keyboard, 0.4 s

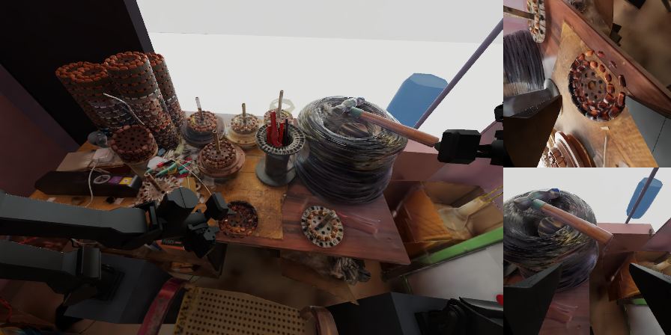R 458 281 295, 11 64 76, 99 -3 -12, 83. L -84 524 234, 66 66 36, -59 75 -31, 78. Camera 569, 0 76 65, 100 0 0

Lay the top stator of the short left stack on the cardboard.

L> a8 r3 s5 x3
